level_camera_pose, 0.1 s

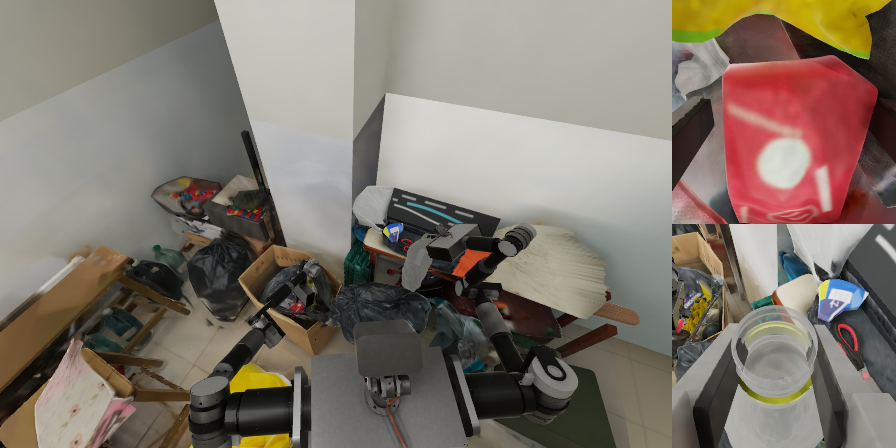R 289 796 580, -45 66 59, 79 0 61, 24. L -232 1417 605, -15 95 -29, 64 -13 -76, 63. Camera 1476, -2 77 63, 100 3 0
R572699395455566559579500561024 L442854401485595471564487424063

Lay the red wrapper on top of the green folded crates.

R572699395455566559579500561018 L442854401485595471564487424057
